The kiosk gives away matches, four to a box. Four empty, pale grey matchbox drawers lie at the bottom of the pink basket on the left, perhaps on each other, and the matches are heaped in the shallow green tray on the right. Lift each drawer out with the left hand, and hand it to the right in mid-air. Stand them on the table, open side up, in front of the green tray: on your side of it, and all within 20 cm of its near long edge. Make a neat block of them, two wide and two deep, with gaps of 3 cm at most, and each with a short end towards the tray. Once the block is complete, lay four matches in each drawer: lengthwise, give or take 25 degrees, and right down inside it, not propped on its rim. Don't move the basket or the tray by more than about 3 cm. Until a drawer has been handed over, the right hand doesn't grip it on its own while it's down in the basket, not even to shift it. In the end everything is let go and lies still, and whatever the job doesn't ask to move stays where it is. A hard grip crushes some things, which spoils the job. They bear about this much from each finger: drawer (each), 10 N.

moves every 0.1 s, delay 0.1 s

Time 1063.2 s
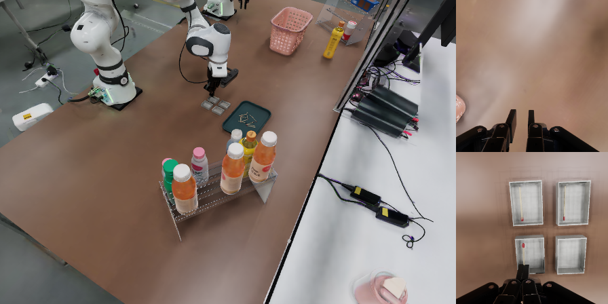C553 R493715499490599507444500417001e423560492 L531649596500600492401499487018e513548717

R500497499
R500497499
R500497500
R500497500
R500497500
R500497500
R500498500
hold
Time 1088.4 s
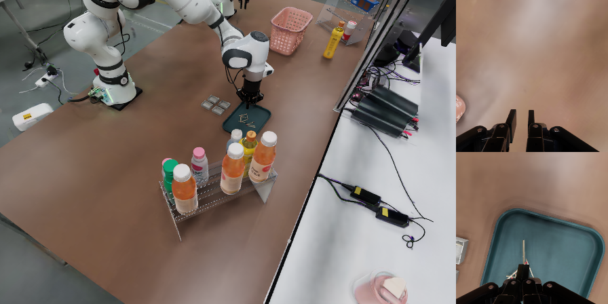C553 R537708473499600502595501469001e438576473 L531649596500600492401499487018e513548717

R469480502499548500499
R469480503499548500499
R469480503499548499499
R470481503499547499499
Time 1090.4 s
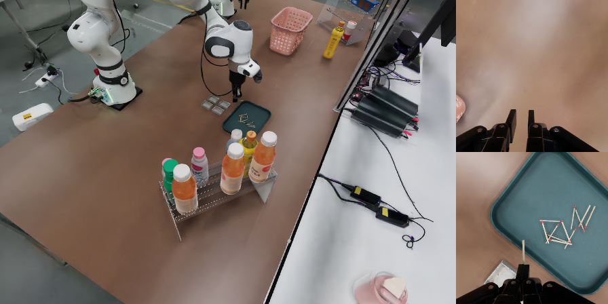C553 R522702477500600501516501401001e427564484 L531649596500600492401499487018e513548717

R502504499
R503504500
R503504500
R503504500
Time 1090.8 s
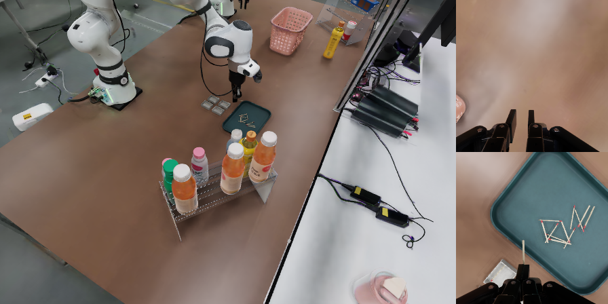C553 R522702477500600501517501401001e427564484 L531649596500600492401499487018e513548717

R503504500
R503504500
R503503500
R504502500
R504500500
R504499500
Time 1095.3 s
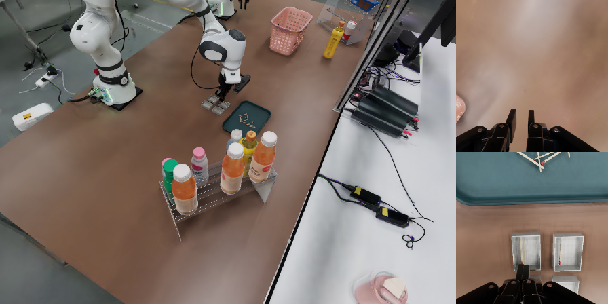C553 R506714490488599509446501416001e430565489 L531649596500600492401499487018e513548717

hold
hold
R500500499500500500522
R500500499500500500522
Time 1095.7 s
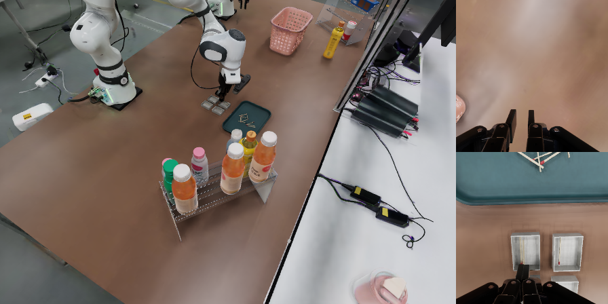C553 R506714490488599508446500416001e430565489 L531649596500600492401499487018e513548717

R500500499500500500522
R500500500500500500510
hold
hold
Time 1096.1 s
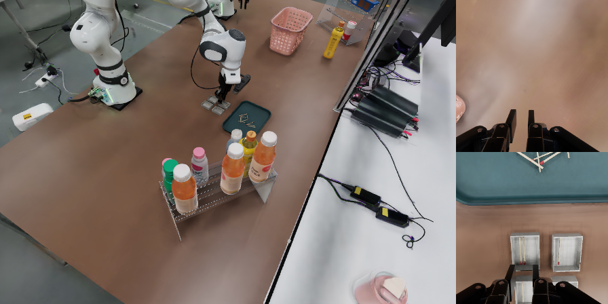C553 R506714490488599508446500416023e429565489 L531649596500600492401499487018e513548717

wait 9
R503483497500499500500
R507467494
R524467479499495498500
R541472463499492496500
R555486452499489495500
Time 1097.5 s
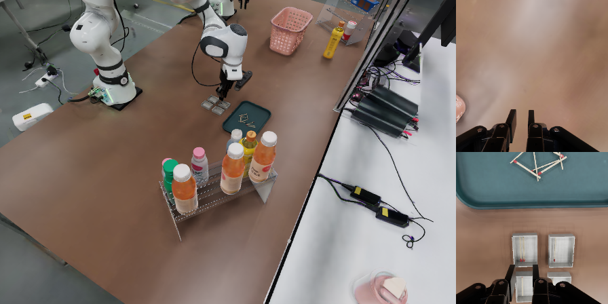C553 R509707487489599507447500415023e427563489 L531649596500600492401499487018e513548717

R561499446499487495500
R565510445499486496500
R568517446499485496500
R570520448499485497500
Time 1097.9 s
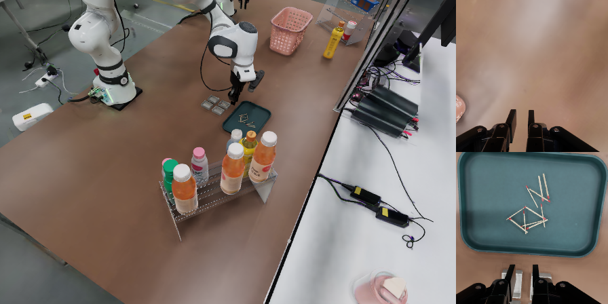C553 R523701471495600503456500410023e430566485 L531649596500600492401499487018e513548717

R570520449499485497500
R561525458500487498500
R551530466500489498500
R536535480500492499500
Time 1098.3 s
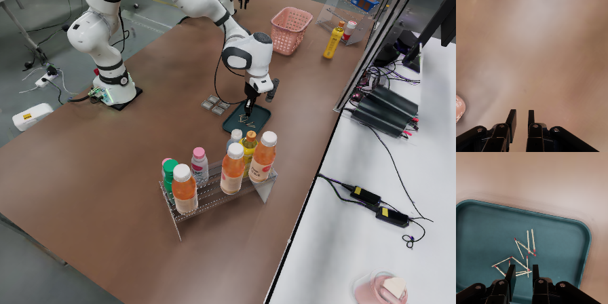C553 R539703456500600500467500406023e439575479 L531649596500600492401499487018e513548717

R523538490500494500500
R516534496501495500500
R514529498501496500500
R513523498501496499500
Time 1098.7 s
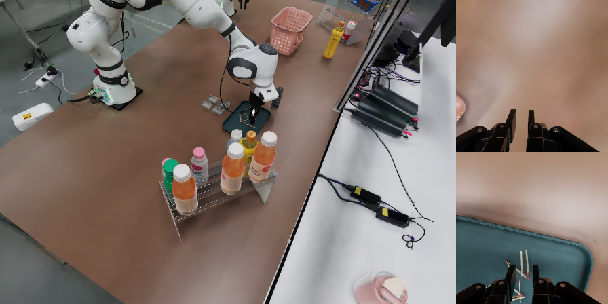C553 R543711453499600500469499405023e444582476 L531649596500600492401499487018e513548717

R513519498501496499500
R512518498501496499500
R511518498501496499500
R511519498500496499500
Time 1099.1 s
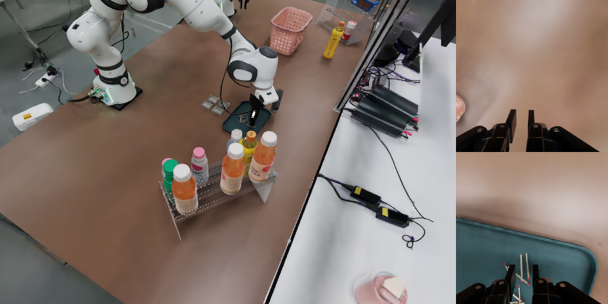C553 R543713453499600500470500405023e445583476 L531649596500600492401499487018e513548717

R511519498500497499500
R511518498501497499500
R511517498501497499500
R511516498501497499500
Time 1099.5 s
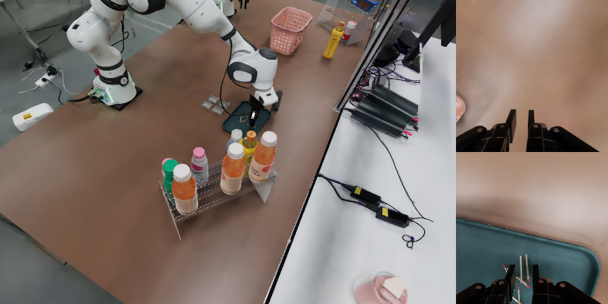C553 R543715453499600500470499405023e446584476 L531649596500600492401499487018e513548717

R511516498501497499500
R511516498500497499500
R511516498500497498500
R511516498500497498500
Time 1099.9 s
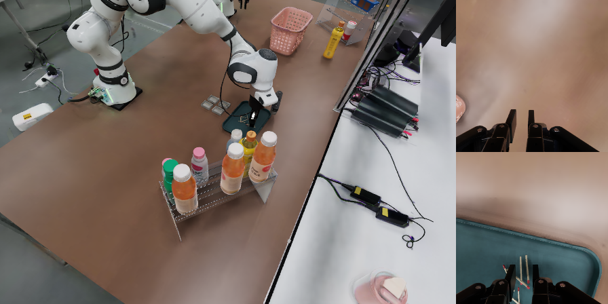C553 R543715453499600500470499405023e446585476 L531649596500600492401499487018e513548717

R510516498501497499500
R509516499501497499500
R509515498501497499500
R509514498501497499500
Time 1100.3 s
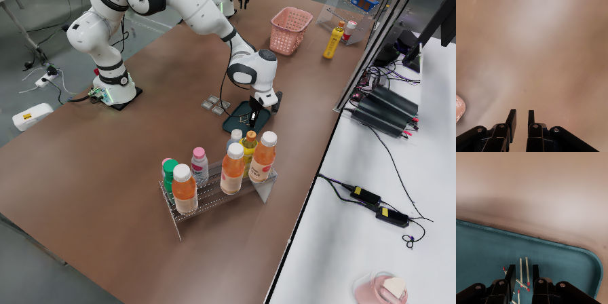C553 R544716453499600500470500405023e446585476 L531649596500600492401499487018e513548717

R510514498501497499500
R510514498501497499500
R509512498
R507509499
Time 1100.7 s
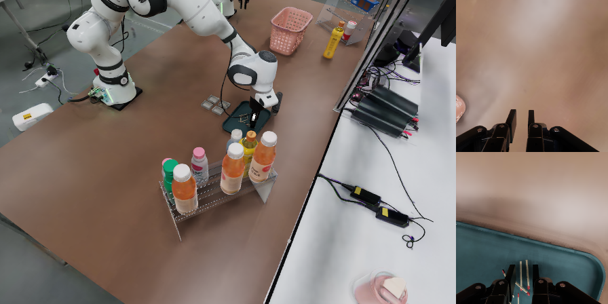C553 R545718453499600500471500404023e447586475 L531649596500600492401499487018e513548717

R505505499
R502502500
R500502501
R498502502
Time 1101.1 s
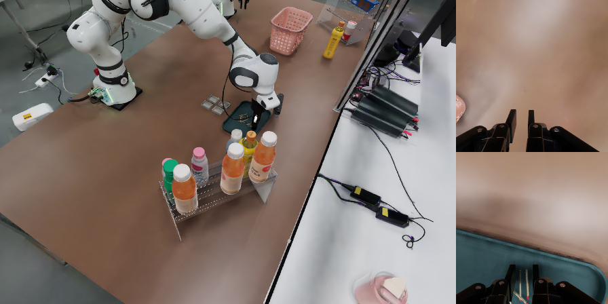C553 R546719452500600500473500404023e448588475 L531649596500600492401499487018e513548717

R498502502
R498502502
R498502502501500500477
R498502502500500500477
R498502502500500500477
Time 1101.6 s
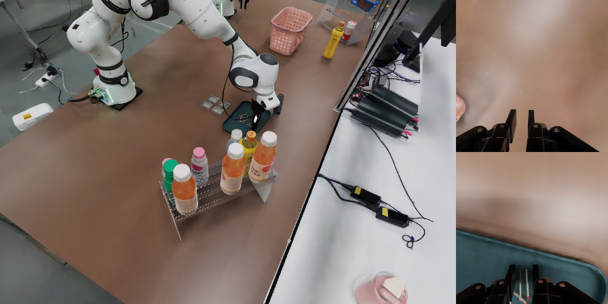C553 R547719452500600500473500404015e448588475 L531649596500600492401499487018e513548717

R497502501500500501492
R497502501
R497502501
R497502501
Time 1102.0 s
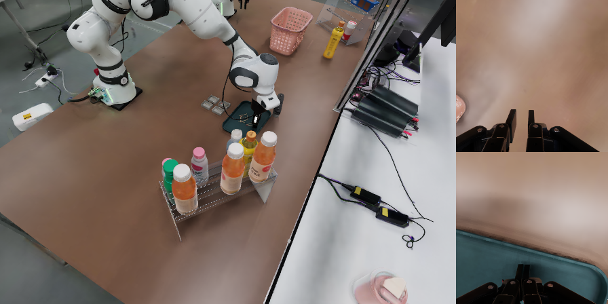C553 R547719452500600500473501404003e448588475 L531649596500600492401499487018e513548717

R497502501
R497502501
R497502501
R497502501
R497500501
R497499501
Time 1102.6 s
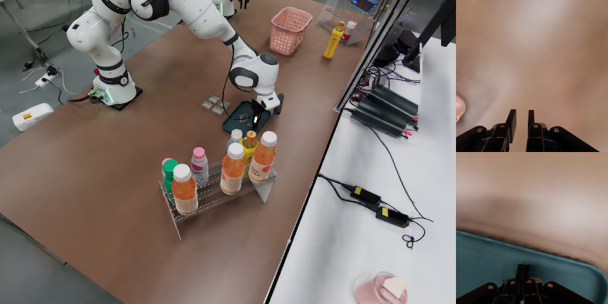C553 R547719452500600500473501404003e448588475 L531649596500600492401499487018e513548717

R497491501
R497482501
R495464502
R494446503
R475445515500504501498
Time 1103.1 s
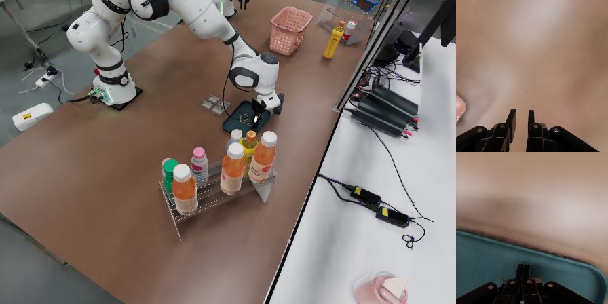C553 R547717452500600500473500404002e447587475 L531649596500600492401499487018e513548717

R456450528500508501498
R441464538500510501498
R432475543500512501498
R439480537499511500498
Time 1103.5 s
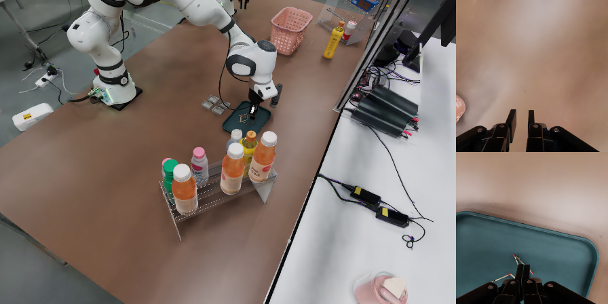C553 R541708457500600501468501405002e442579478 L531649596500600492401499487018e513548717

R447482530499510500498
R462483518499507499498
R475483510499505499498
R484484505499504499498
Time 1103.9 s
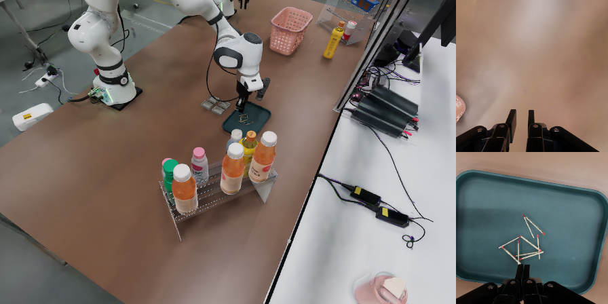C553 R529707466499600501462501407002e435571482 L531649596500600492401499487018e513548717

R489485503499504499498
R491485503499504499498
R491485504499503499498
R492486504
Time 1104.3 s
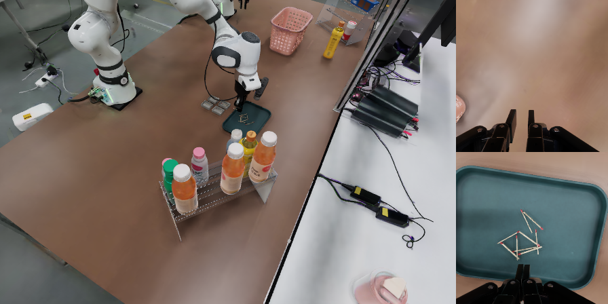C553 R527706466499600501461501408002e434569482 L531649596500600492401499487018e513548717

R494488503
R496492501
R499497500
hold
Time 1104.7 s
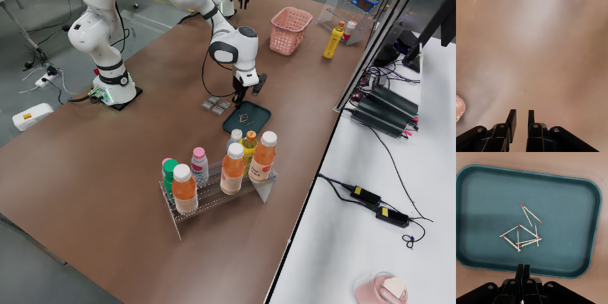C553 R525703467500600501459500409002e431567484 L531649596500600492401499487018e513548717

R502503499
R503504499
R503503499
R503503499
R503503499
R503503499
R503503499
R503503499
R503503499
R503502499
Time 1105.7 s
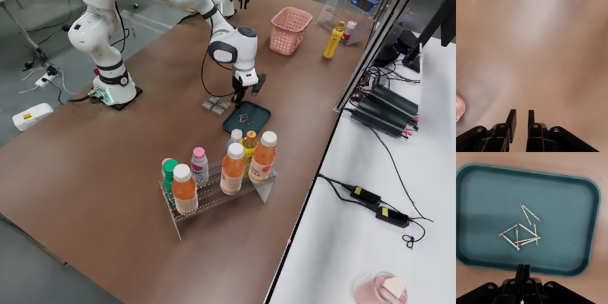C553 R525703467500600500459500409002e430566484 L531649596500600492401499487018e513548717

R503501499
R503499499
R502499499
hold
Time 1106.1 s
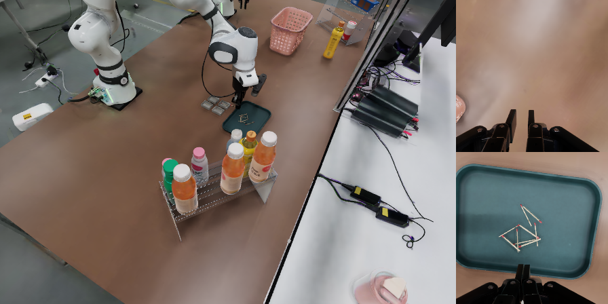C553 R526703467500600500459500409002e431567484 L531649596500600492401499487018e513548717

hold
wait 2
R484501504498503497498
R470501509496506494498
R452502514494510490498
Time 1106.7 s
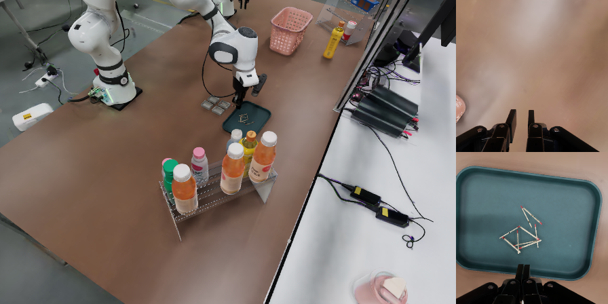C553 R526704467501600500458501409002e430566484 L531649596500600492401499487018e513548717

R436499518493511488498
R436500518494510489498
R442502516496508491498
R459505511498505494498
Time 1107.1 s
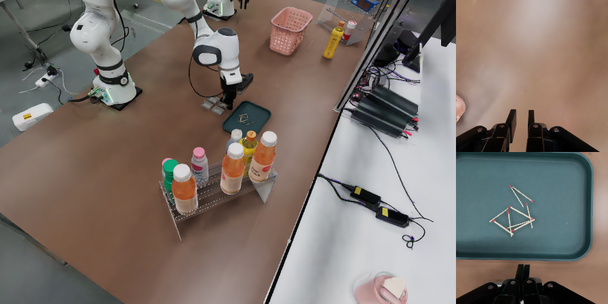C553 R515709471511599492450499413002e426563488 L531649596500600492401499487018e513548717

R474509506500503497498
R485507503
R491505501
R494505501
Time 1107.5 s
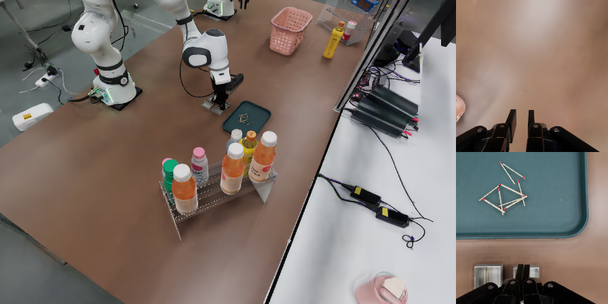C553 R508712473513599491448499415002e424561489 L531649596500600492401499487018e513548717

R494507502
R494507502
R494506502
R495504502
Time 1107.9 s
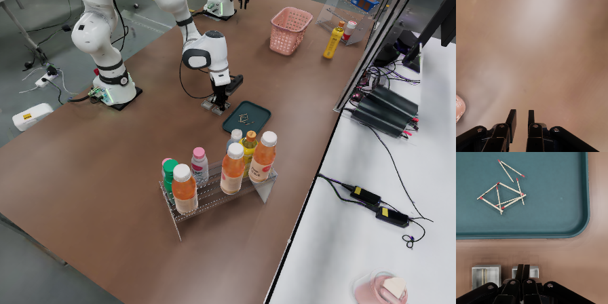C553 R508713472513599491448500415002e425562489 L531649596500600492401499487018e513548717

R495501502
R496500502
R496499502
R496499502
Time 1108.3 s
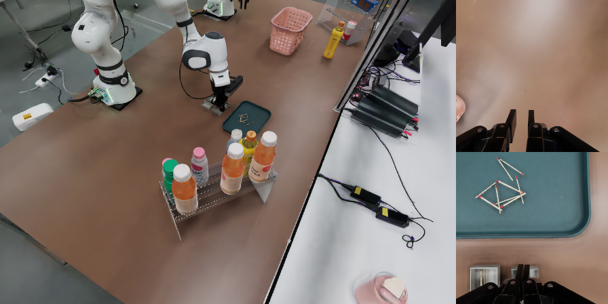C553 R507714472513599492448500415002e426562489 L531649596500600492401499487018e513548717

R495500502
R495500502
R495499501
R497498501
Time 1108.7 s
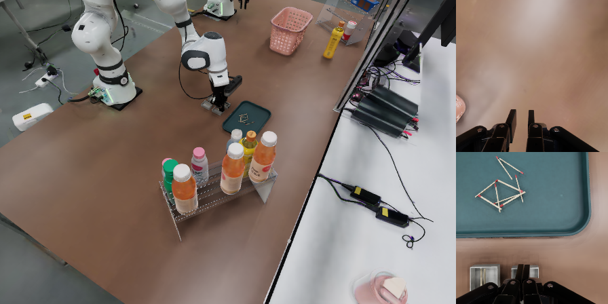C553 R507715473514599491447500415002e426562489 L531649596500600492401499487018e513548717

R499497500
R500497500
R500497500
R500497500
R500497500
R500497500
R499497500
R499498500
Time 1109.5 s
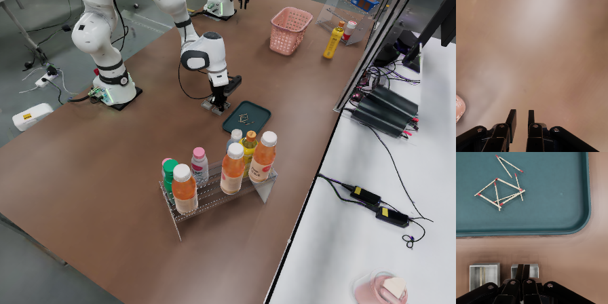C553 R507715473514599491447500415002e425562489 L531649596500600492401499487018e513548717

R498499500
R498499500
R498500500
hold
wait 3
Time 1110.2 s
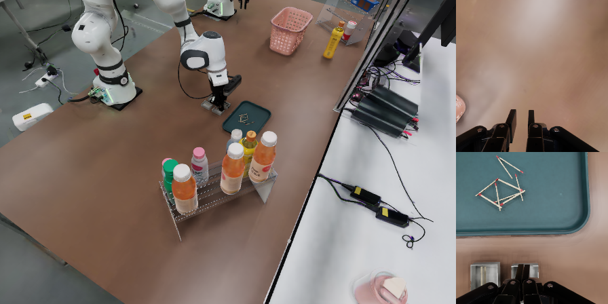C553 R506714473515599491447500415002e425562489 L531649596500600492401499487018e513548717

R500500500500500500514
R500500500500500500511
R500500500500500500511
hold
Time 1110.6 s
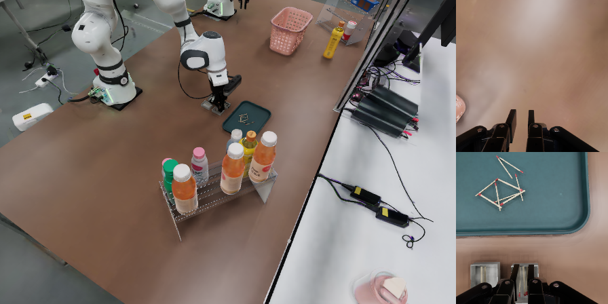C553 R506714473515599491447500415013e425562489 L531649596500600492401499487018e513548717

hold
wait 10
R501485498499498500500
R503469497499496501500
R516468488499483504500
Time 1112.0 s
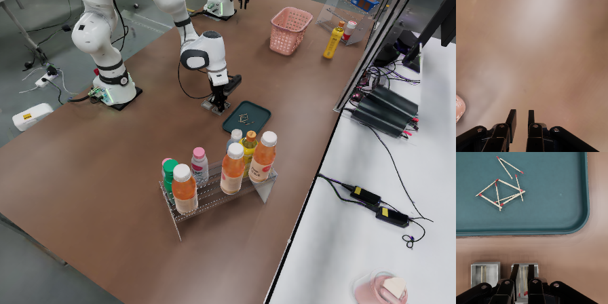C553 R506713473514599491447500415013e424561489 L531649596500600492401499487018e513548717

R528471480499470506500
R541484473500462508500
R548497469502458509500
R553508470503457509500
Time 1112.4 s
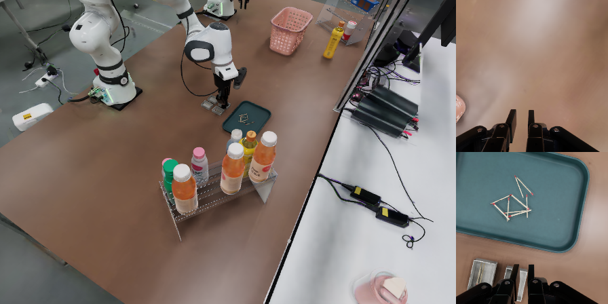C553 R511703467510599491474494404013e420559486 L531649596500600492401499487018e513548717

R557517473505456509500
R557524477506459508500
R556527480508461508500
R547534488508471505500
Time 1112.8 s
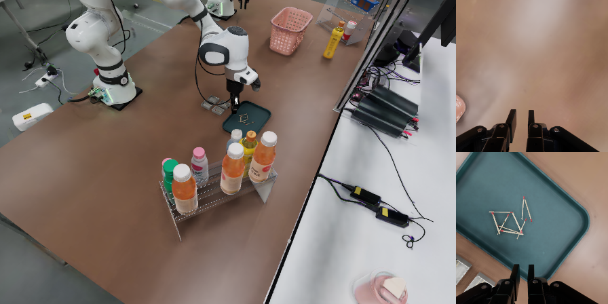C553 R521701456503600493518493402013e426564480 L531649596500600492401499487018e513548717

R538539494507480503500
R527540500507489501500
R519537504506494501500
R516530505505496500500
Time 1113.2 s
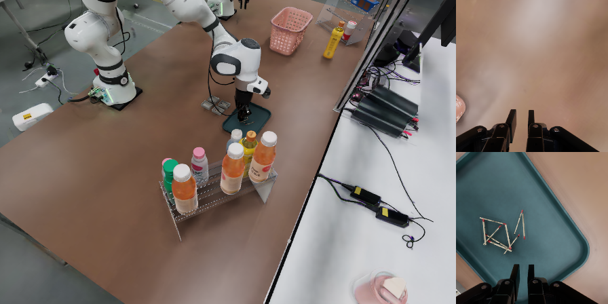C553 R528708452499600496537497407013e434572474 L531649596500600492401499487018e513548717

R515525504504497499500
R515519504504497499500
R515516503504497498500
R515514503504498498500
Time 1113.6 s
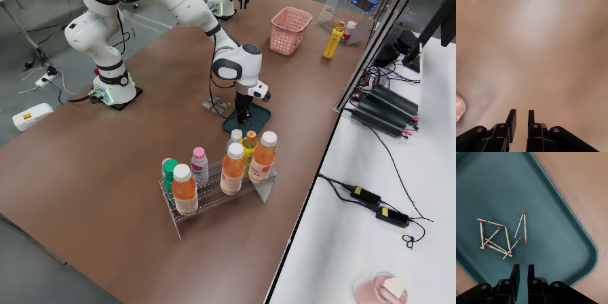C553 R528712452498600497538498407013e436574473 L531649596500600492401499487018e513548717

R514514503504498498500
R514514503504498498500
R514514503504498498500
R512514503504498498500
R509513502503499499500
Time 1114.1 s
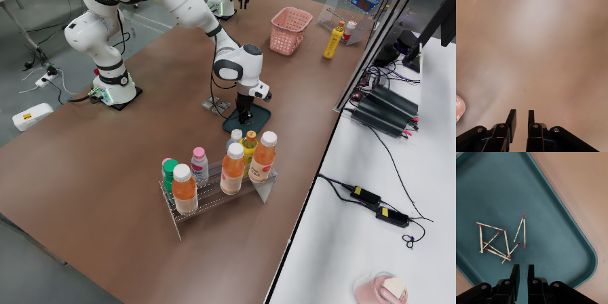C553 R530713453499600498539499408013e437575472 L531649596500600492401499487018e513548717

R505509502
R502504502
R500499503
R499496502
